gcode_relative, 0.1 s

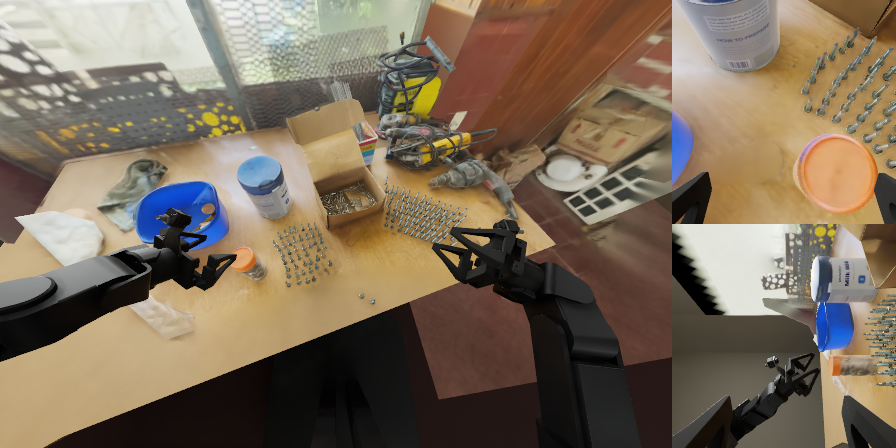R 363 -183 252, 54 84 1, 1 1 -100, 64. L 385 294 169, 61 -34 -72, -50 -87 -1, 93. Base. Camera 217 26 568, 50 -1 -87, -1 -100 1

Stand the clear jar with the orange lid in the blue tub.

T1 G91 G1 X0.0 Y0.0 Z0.0 A0.0 B0.0 C0.0 S65.3
T2 G91 G1 X-3.0 Y-1.1 Z-0.3 A0.2 B-0.1 C0.0 S93.9
